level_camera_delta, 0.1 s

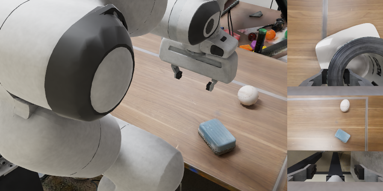R 131 529 690, -1 100 -2, 84 0 -55, 78. L -365 752 1236, 0 100 0, 85 0 -53, 28. Camera 829, 0 64 76, 100 0 0

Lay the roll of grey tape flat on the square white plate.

L507501499500501500472
